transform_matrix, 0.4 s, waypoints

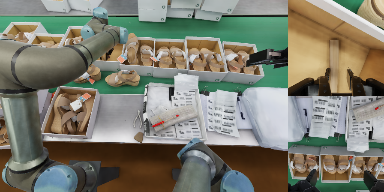R 373 -376 406, 46 0 -89, 2 100 1, 87. L 737 310 35, -9 21 -97, -33 91 23, 33. Camera 68 -3 757, 46 2 -89, 3 -100 -1
right matrix: -0.886 0.021 0.463 0.373 0.025 1.000 0.002 -0.376 -0.462 0.013 -0.887 0.406; gripper: 0.087
left matrix: -0.938 -0.334 -0.087 0.737 -0.345 0.914 0.211 0.310 0.009 0.228 -0.974 0.035; gripper: 0.033

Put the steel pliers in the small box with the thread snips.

left matrix: -0.950 -0.304 -0.070 0.718 -0.312 0.932 0.186 0.298 0.009 0.198 -0.980 0.153
